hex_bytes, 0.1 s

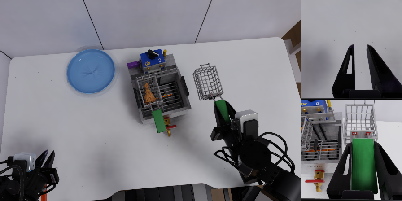R 194 568 142, -21 32 92, 98 3 21, 28. L -303 658 17, 4 64 77, 100 0 -6, 17. Camera 837, 0 96 27, 100 0 0

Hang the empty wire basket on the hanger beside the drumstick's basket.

7D072E8417F27F97F2FFF800800800800800800D3A
